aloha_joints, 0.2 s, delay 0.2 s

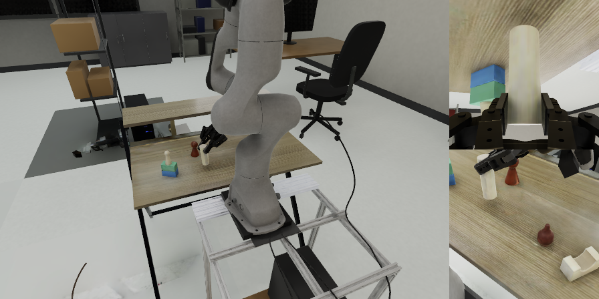R joints -11 5 -1 -158 45 114 -26, 250 91 100, -36 73 -59, -91 -40 5, 28. Camera -562 304 663, 77 -29 -57, -35 -94 0
[-0.184, 0.083, -0.013, -2.752, 0.783, 1.994, -0.453, 0.32]

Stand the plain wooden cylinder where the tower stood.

[-0.181, 0.192, 0.000, -2.715, 0.845, 1.980, -0.580, 0.00]
